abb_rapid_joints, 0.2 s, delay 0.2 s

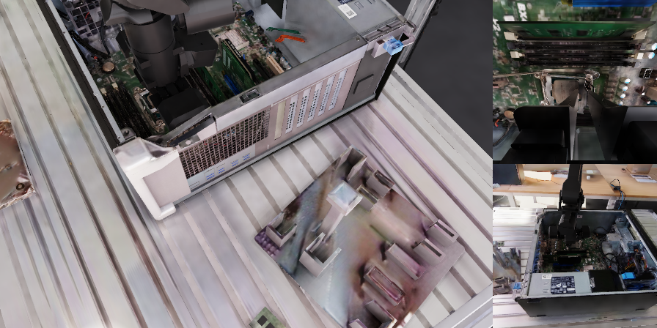R joints 16 108 71 -54 -1 -11, 314 89 46, -2 1 -100, 45 -89 -2, 12. Camera 411 -284 554, 3 45 -89, 100 -7 0
MoveAbsJ [15.6,107.7,70.8,-54.2,-0.5,-11.4], vmax, fine, tool0;
g_MoveTo 12.1;

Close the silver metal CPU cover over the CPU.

MoveAbsJ [16.7,106.5,72.5,-56.9,0.1,-10.1], vmax, fine, tool0;
g_MoveTo 8.7;
